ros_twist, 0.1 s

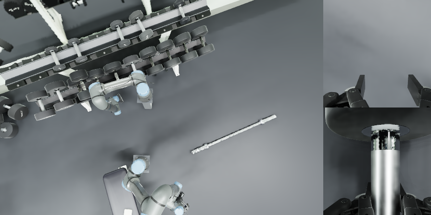R 456 -382 42, -8 -31 -95, -49 84 -23, 33. L -388 653 381, -10 -14 -98, 58 80 -17, 62. Camera -195 158 2266, 1 -21 -98, -100 -3 0

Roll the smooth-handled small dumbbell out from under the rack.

right_twist: {linear: {x: 0.005, y: 0.002, z: -0.010}, angular: {x: -0.02, y: -0.02, z: 0.00}}
right_gripper: {position: 0.028}
left_twist: {linear: {x: 0.000, y: 0.000, z: 0.000}, angular: {x: 0.00, y: 0.00, z: 0.00}}
left_gripper: {position: 0.062}
